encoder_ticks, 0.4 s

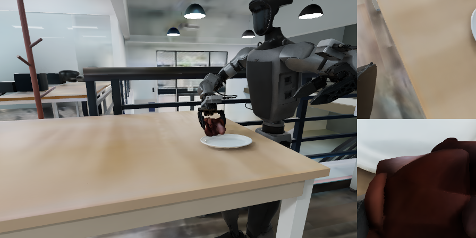R joints -52 -31 50 -12 23 52 38, 241 40 40, 2 65 -76, 100 -3 0, 71. L joints 41 52 78 -19 -38 44 -71, 157 344 189, 77 -32 -56, -38 -93 1, 80. Camera 537 703 252, -22 -94 -25, -97 23 0
1460,1699,2622,1907,2310,2641,2481,71,2510,2641,2934,1832,1614,2551,1237,80

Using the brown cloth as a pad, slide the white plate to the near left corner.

1446,1742,2641,1924,2310,2660,2469,66,2510,2641,2934,1832,1614,2551,1237,80
